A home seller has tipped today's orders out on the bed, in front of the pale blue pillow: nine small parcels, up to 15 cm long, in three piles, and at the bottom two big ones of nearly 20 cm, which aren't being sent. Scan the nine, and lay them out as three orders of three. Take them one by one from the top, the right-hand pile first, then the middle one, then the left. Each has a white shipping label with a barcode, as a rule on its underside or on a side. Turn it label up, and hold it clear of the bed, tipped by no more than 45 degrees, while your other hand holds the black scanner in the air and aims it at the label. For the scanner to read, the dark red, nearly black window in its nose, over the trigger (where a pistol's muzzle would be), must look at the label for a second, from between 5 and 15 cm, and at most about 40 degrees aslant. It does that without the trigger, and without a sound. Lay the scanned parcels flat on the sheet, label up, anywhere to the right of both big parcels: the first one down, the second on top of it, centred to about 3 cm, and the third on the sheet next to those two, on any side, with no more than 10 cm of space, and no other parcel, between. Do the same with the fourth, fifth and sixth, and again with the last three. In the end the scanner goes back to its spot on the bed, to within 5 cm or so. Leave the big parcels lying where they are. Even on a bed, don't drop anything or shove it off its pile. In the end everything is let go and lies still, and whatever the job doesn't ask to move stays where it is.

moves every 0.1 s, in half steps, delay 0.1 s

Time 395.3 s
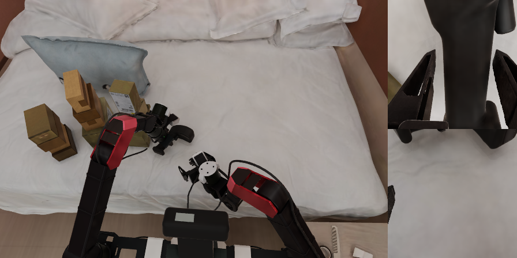C559 R493703337452544576584500554101 L467719366520595522575499434045

L514502485500466500490
L517504481500468500490
L514506485500466500490
L514504485500464500490
L514504485500466500490
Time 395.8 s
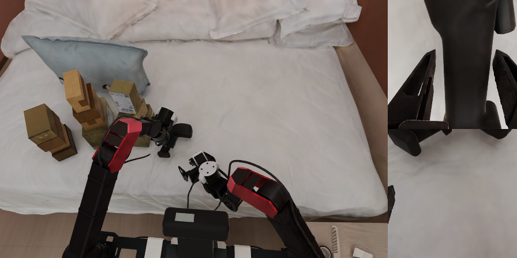C559 R493703337452544576584500554101 L469719364513596527591499460045

L514504485501466502490
L512504485501466502490
L513506483498466501490
L511508483498466501490
L513506487499464503490
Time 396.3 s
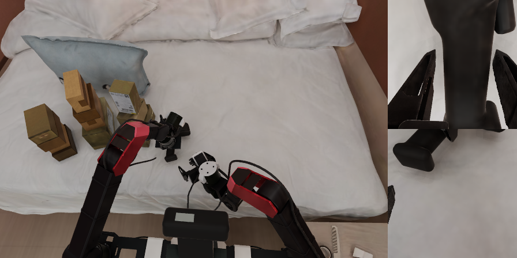C559 R493703337452544576584500554101 L471719360501596529600500496045

L513506487501464502490
L514504487501466502490
L512510485499472503490
L511514490499476503490
L506528494499486503490
